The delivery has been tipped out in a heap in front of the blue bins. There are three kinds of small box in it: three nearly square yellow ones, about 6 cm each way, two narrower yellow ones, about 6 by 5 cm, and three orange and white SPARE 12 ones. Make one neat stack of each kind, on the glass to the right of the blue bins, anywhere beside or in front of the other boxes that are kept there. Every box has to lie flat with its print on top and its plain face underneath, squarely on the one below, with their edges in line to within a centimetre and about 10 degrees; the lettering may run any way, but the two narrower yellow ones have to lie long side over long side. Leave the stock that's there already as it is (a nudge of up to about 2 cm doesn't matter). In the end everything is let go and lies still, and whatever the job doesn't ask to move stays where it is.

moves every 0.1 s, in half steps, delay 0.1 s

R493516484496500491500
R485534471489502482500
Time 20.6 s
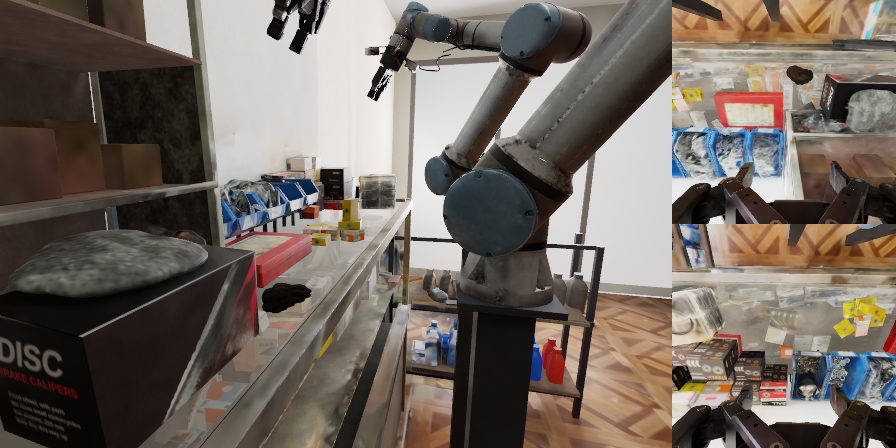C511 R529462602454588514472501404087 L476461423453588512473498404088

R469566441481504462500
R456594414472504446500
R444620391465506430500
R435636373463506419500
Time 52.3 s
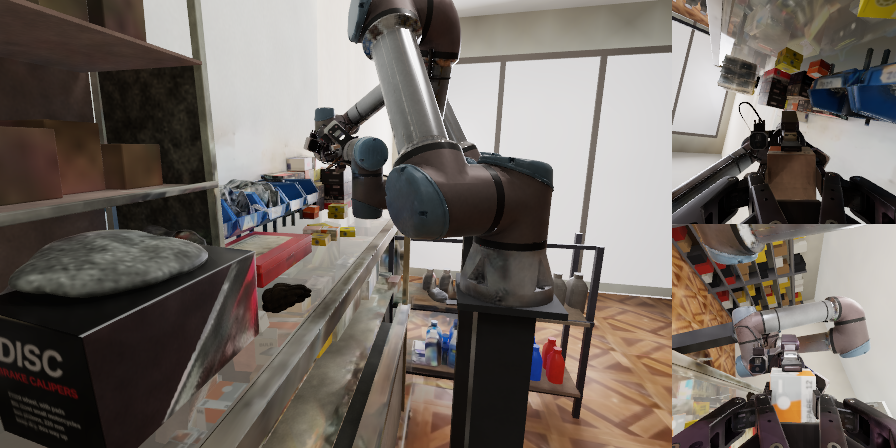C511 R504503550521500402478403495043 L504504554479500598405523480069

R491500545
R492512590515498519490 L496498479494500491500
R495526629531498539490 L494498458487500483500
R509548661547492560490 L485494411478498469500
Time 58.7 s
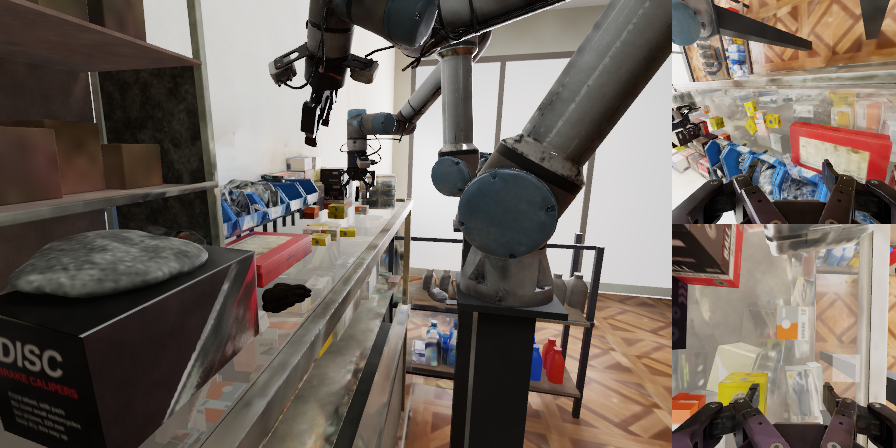C511 R519549619500600500596500474074 L489495454485579560468553422074

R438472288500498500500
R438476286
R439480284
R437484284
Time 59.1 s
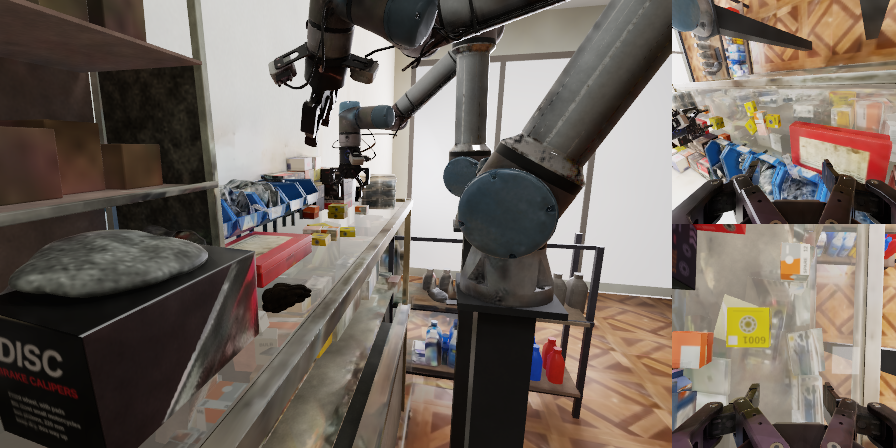C511 R511545593501600500597499474074 L489495454485579560468553422074

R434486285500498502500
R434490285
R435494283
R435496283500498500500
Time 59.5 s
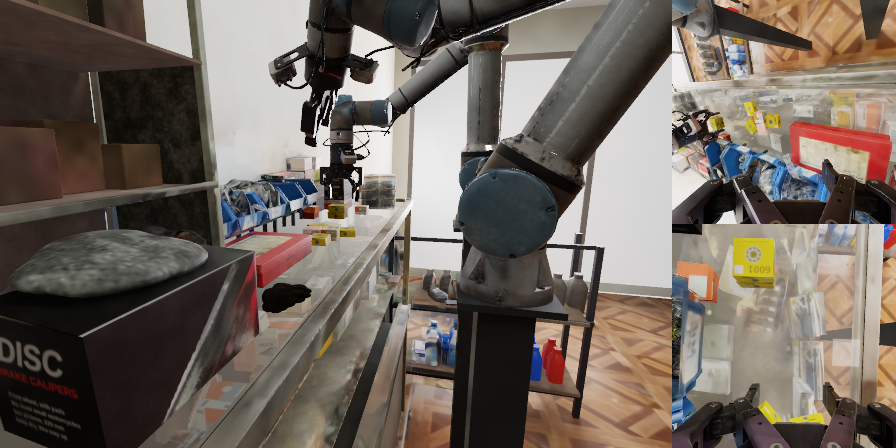C511 R503544567500600500597500475074 L489495454485579560468553422074

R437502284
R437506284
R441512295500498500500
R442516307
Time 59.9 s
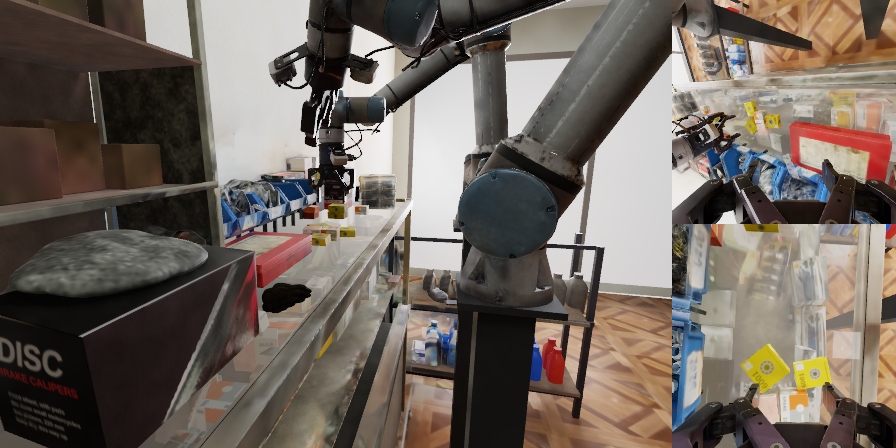C511 R494544538500600500597500476074 L489495454485579560468553422074

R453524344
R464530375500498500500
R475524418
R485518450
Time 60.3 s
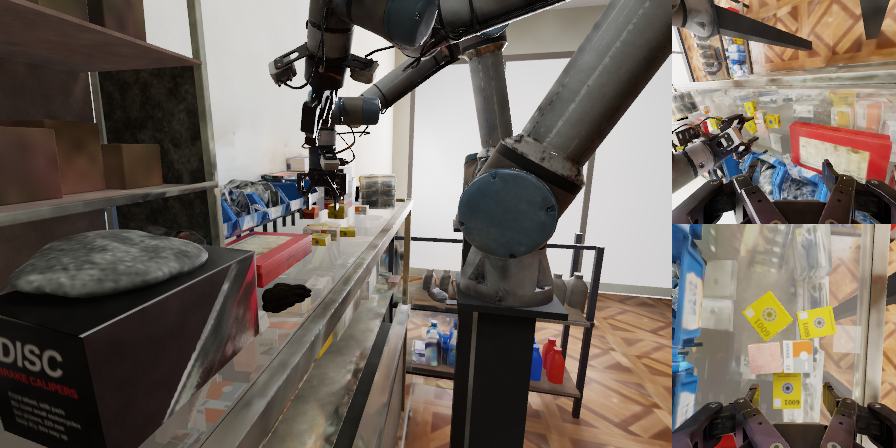C511 R489546522500600500597500477074 L489495454485579560468553422074

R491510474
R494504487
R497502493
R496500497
